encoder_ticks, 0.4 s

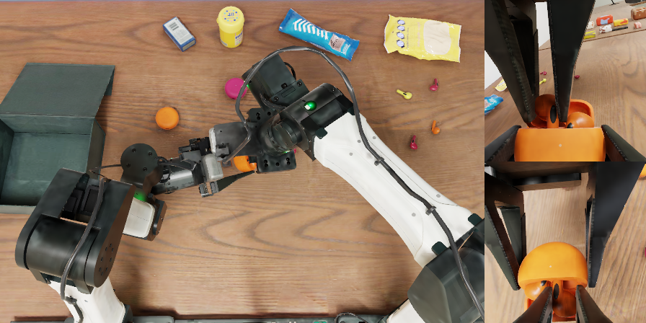R joints 35 101 87 -58 -11 -64, 306 7 171, 13 34 -93, 97 15 19, 15. L joints -14 110 26 83 62 15, 299 21 146, 23 -97 -1, -94 -22 -25, 49. Camera 31 31 906, 33 -1 -94, -1 -100 1
2447,3194,3038,1387,1918,1325,15,1890,3295,2341,2987,2758,2224,49

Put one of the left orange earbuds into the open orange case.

2447,3199,3057,1385,1910,1321,28,1889,3295,2341,2987,2759,2224,38
